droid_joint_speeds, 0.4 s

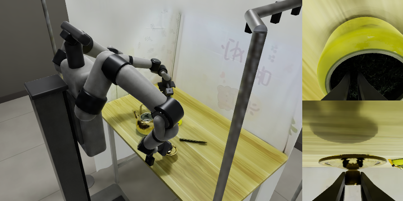R joints -55 57 -121 -108 -107 36 -44, 310 -184 60, 74 5 -67, -6 100 0, 18. L joints -47 15 -42 -47 -43 -12 -71, 569 166 75, 1 -1 -100, -89 45 -1, 9. Camera -281 -845 945, 48 67 -56, 81 -59 0

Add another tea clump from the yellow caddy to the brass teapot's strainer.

[0.00, 0.00, 0.00, 0.00, 0.00, 0.00, 0.00, 1.00, -0.12, 0.22, -0.19, -0.34, 0.29, 0.16, -0.12, 0.95]
